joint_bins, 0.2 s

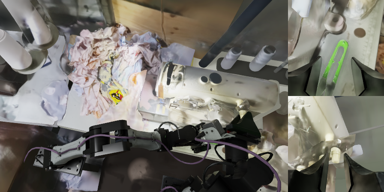R joints -37 27 36 -14 -40 -70, 241 -352 314, 100 6 -5, 7 -38 92, 29. L joints -69 143 92 34 3 1, 226 -336 18, 30 -91 -30, -95 -31 -1, 56. Camera 7 -95 867, 39 9 -91, 21 -98 0

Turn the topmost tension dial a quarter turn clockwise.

128 128 128 128 129 128 0 128 128 128 128 128 128 38
